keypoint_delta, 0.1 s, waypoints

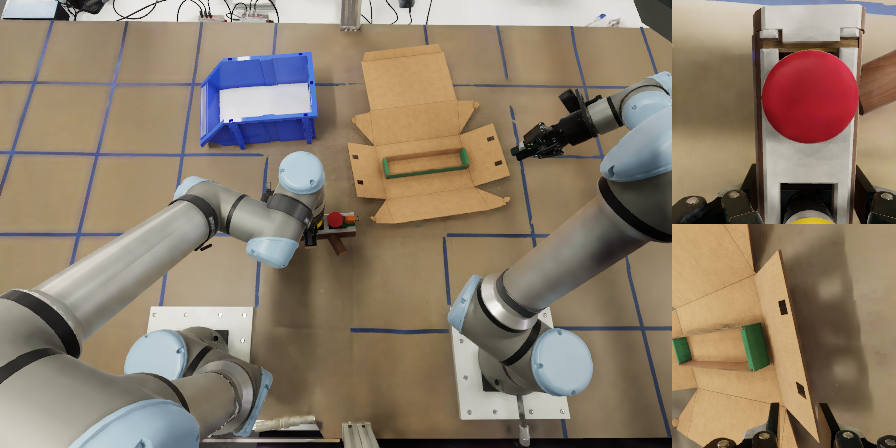R 490 874 483, -68 73 -9, 74 67 -10, 29. L -53 876 276, 0 100 -1, -9 1 100, 62. Camera 959, 1 95 31, 100 -1 0

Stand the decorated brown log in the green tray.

R522520499490485485491496506 L500497501505499460498500540
